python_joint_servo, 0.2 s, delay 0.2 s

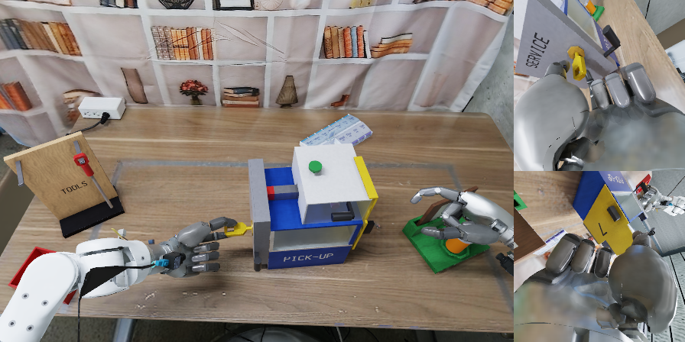R joints -70 -65 -9 -81 35 50 29, 448 -266 216, -1 93 -37, -100 -1 1, 58, tips -64 -122 239, -60 -192 240, -21 -135 138, -1 -137 134, 13 -143 127. L joints 64 46 -1 -120 -106 57 39, 451 116 158, 26 -96 5, 0 -5 -100, 31, tips -65 145 218, -64 186 218, -33 154 123, -15 157 118, 1 164 112. Camera 107 65 789, 63 0 -78, 0 -100 0
right.servo_j([-1.223, -1.126, -0.163, -1.415, 0.619, 0.879, 0.513])
right.gripper.move(0.058)
right.move_thumb(-0.064, -0.122, 0.239)
right.move_index(-0.060, -0.192, 0.240)
right.move_middle(-0.021, -0.135, 0.138)
right.move_ring(-0.001, -0.137, 0.134)
right.move_little(0.013, -0.143, 0.127)
left.servo_j([1.115, 0.797, -0.015, -2.092, -1.842, 0.996, 0.685])
left.gripper.move(0.031)
left.move_thumb(-0.065, 0.145, 0.218)
left.move_index(-0.064, 0.186, 0.218)
left.move_middle(-0.033, 0.154, 0.123)
left.move_ring(-0.015, 0.157, 0.118)
left.move_little(0.001, 0.164, 0.112)

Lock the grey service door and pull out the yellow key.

right.gripper.move(0.060)
right.move_thumb(-0.064, -0.123, 0.239)
left.servo_j([1.089, 0.783, 0.019, -2.093, -1.849, 0.983, 0.717])
left.gripper.move(0.033)
